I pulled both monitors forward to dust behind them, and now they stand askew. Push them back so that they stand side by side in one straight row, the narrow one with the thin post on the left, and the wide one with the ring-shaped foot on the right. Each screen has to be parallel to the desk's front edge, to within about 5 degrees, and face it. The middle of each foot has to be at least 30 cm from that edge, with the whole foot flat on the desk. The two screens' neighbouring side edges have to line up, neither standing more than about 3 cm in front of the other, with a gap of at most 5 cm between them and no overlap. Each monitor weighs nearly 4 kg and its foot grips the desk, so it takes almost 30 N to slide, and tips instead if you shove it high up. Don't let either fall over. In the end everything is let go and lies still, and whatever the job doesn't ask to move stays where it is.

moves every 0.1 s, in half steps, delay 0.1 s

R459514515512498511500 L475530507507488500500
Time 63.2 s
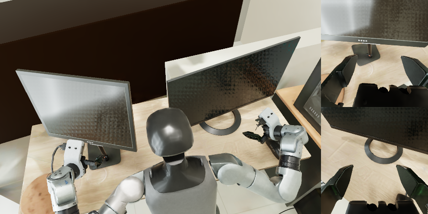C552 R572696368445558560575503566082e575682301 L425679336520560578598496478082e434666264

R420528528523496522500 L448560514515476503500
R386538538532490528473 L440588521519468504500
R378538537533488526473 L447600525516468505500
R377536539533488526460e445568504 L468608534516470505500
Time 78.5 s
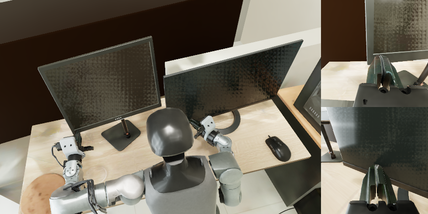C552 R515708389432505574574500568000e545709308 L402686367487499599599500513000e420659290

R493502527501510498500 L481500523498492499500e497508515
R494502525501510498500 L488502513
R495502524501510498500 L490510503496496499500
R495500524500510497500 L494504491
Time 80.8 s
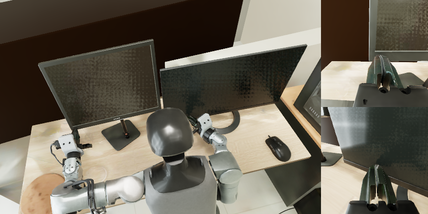C552 R514709393438505578578501562000e543710310 L400687368483500599599500517007e419660294

L524574463492494497519
L512554467494492498500e499534477
L516540472501488498528e498560424
L538484516524496505528e502564400
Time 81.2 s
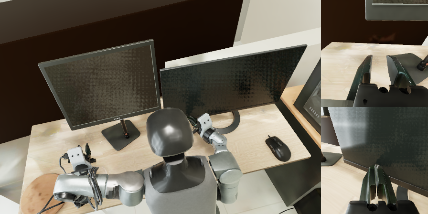C552 R514709393438505578578501562000e543710310 L403706358477517596597500523037e419662301

L562486530526502504516e506576400
L546472531524502505500e505560405
L550486527516502505528e508560404
L556526504499498502528e511570394
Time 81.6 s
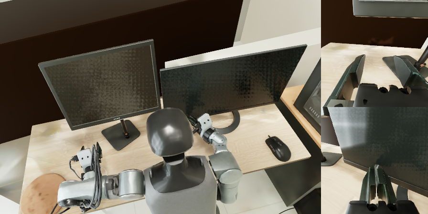C552 R514709393438505578578501562000e543710310 L411706362475507597597499525065e419669300

L572542500494498501516e517586389
L548530498493498502500e515572385
L551526505493498502500e518580384
L559528511494496501500e523594383
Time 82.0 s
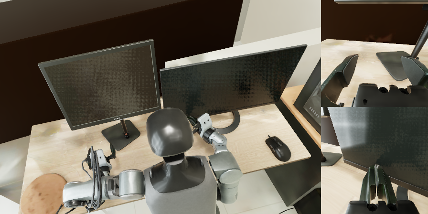C552 R514709393438505578578501562000e543710310 L420712362472509596596500528080e420673301

L579536518493498500500e531614386
L555526513e529606385
L557530527500496500500e538632397
L571538542503492500500e549656412
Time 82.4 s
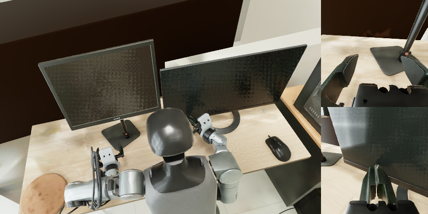C552 R514709393438505578578501562000e543710310 L427715364473516595596501527080e421675302

L586546558501488498500e562678429
L583546556503488500500e564680430
L582550585501486498500e569692454
L579552615498482499500e575702478
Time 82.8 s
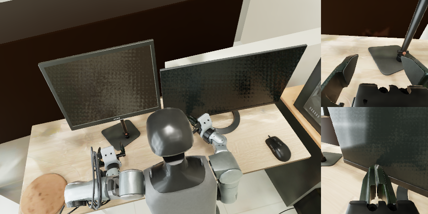C552 R514709393438505578578501562000e543710310 L428715365474517595596501526080e421675302

L579554615498482499500e575702478
L577552616500482500500e575702478
L577552616500482500500e575704478
L575552617500482500500e575704478
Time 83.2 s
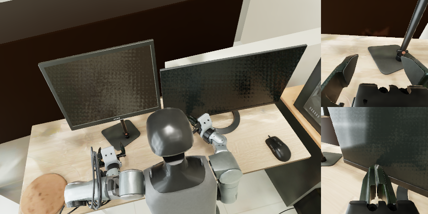C552 R514709393438505578578501562000e543710310 L429715364474517595597501526080e421674302

L577552618500482500500e575704478
L577552618500482500500e575704478
L577552618501482498500e575704478
L577552618501482498500e575704478
L577552618501482498500e575704478
L577552618501482498500e575704478
L577552618501482498500e575704478
L577552618501482498500e575704478
L577552618501482498500e575704478
L500500500500500500500
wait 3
Le500498500
L499498502499502504500e499496502
L499494504499506509500e498490503
L499490504498508513500e496484505
L498488503495510516500e495478504
L496486502495510521500e495474504
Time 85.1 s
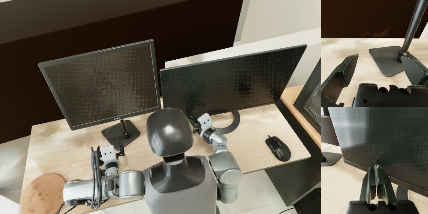C552 R514709393438505578578501562000e543710310 L427712366476516596597508523080e420671302

L493484502494512525500e496470502
L489480502494512528500e496466499
L481480496492510531500e496462495
L474480491491506533500e497460490
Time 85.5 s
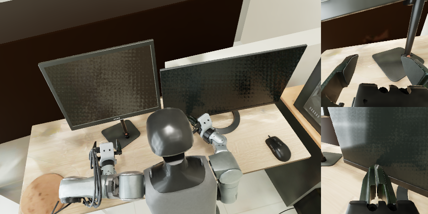C552 R514709393438505578578501562000e543710310 L425707367479514597595525517080e419665302

L466478485491502533500e499460484
L461478479491498533500e501462478
L453474476492494534500e503464472
L451472472495490531500e503470465
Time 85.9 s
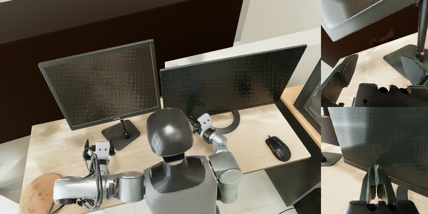C552 R514709393438505578578501562000e543710310 L417702364475514596588544516080e419658298

L446472465496486529500e506476455
L444484454493480522500e509486444
L443510439487476515500e509498440
L451530432484474508500e511508441
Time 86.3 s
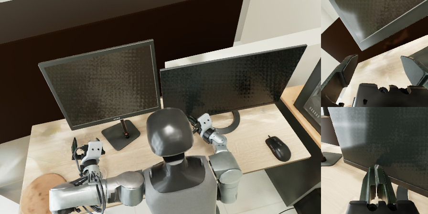C552 R514709393438505578578501562000e543710310 L407694358463506593577557528080e421655290

L462530437489474502500e513518445
L474536444492476497500e513530448
L485546452494478491500e513540452
L500556463496482485500e514550458
